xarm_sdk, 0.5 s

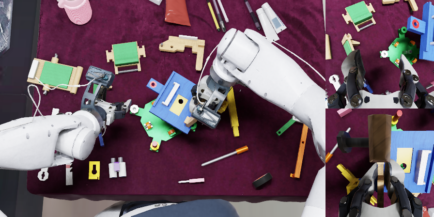R 406 -69 146, -40 37 -84, 48 87 15, 11. L 433 152 150, 60 -37 -71, -32 -92 20, 70. Camera 118 21 1326, 24 0 -97, 2 -100 0
right.set_servo_cartesian([405.8, -69.1, 145.7, 169.5, -31.7, 156.8])
right.set_gripper_position(73)
left.set_servo_cartesian([432.7, 152.5, 150.0, 164.2, -42.2, -8.4])
left.set_gripper_position(472)

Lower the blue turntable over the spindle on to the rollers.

right.set_servo_cartesian([394.0, -26.7, 108.2, 178.8, -30.0, 163.7])
right.set_gripper_position(0)
left.set_servo_cartesian([432.6, 152.4, 150.0, 164.1, -42.2, -8.4])
left.set_gripper_position(471)
